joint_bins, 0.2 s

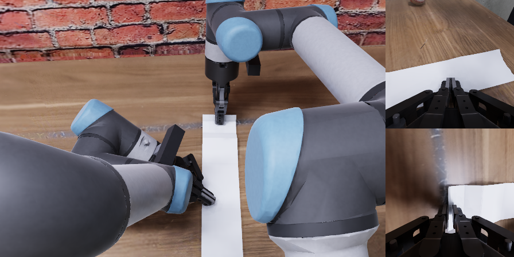R joints -178 -33 50 -92 -87 99, 761 -84 28, -26 4 -96, -96 13 26, 8. L joints -200 -48 102 -140 -142 94, 548 -21 22, -31 -73 -61, -92 39 0, 1. Camera 93 60 799, 63 -8 -77, -12 -99 0

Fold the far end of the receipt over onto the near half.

129 115 144 121 128 129 0 128 128 128 128 128 128 1
